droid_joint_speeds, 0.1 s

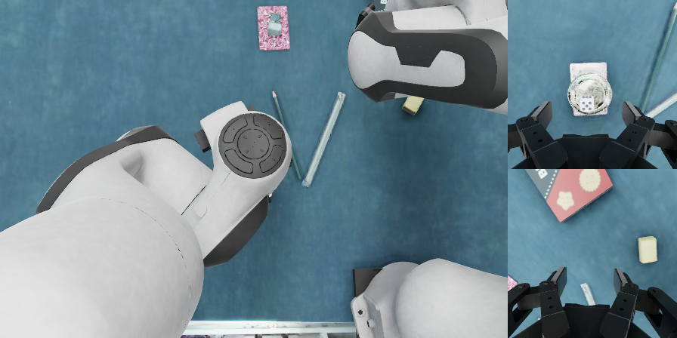R joints -30 3 34 -153 -2 155 5, 414 -215 90, -1 1 -100, -69 -72 0, 56. L joints -27 -7 -25 -171 -12 165 -111, 213 16 66, 0 -1 -100, 44 -90 1, 82. Camera 122 37 869, 14 -4 -99, -3 -100 4

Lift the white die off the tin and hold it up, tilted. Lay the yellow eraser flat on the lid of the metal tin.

[-0.06, -0.02, -0.18, -0.16, 0.06, 0.14, -0.54, 0.34, 0.04, 0.12, 0.01, 0.06, 0.03, 0.01, 0.01, 0.04]
